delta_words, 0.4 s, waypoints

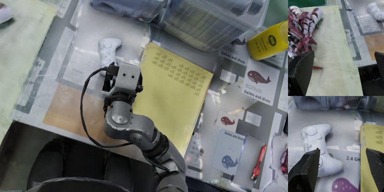R 109 638 172, 17 51 85, 98 -3 -18, 61. L -245 502 52, 42 59 69, 87 -5 -49, 80. Camera 704, 24 96 15, 97 -24 0

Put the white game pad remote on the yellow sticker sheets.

R left 48 down 3 away 30 tipnear 23 ccw 16 tipleft 2 open 10 L right 0
